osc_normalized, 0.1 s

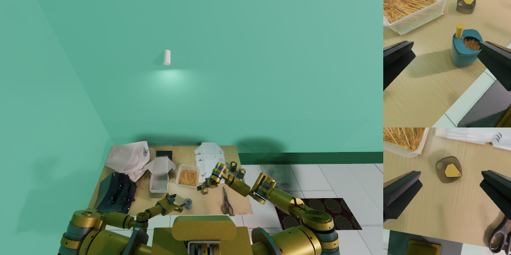R 430 -84 98, 29 5 -96, 17 -98 0, 77. L 341 108 109, 49 -47 -74, -69 -72 -1, 81. Camera -117 34 1333, 69 -1 -72, -1 -100 0

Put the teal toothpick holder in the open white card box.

[-0.004, -0.001, -0.009, -0.001, -0.002, -0.003, -0.68, -0.056, -0.016, -0.028, -0.012, -0.003, -0.031, -0.75]
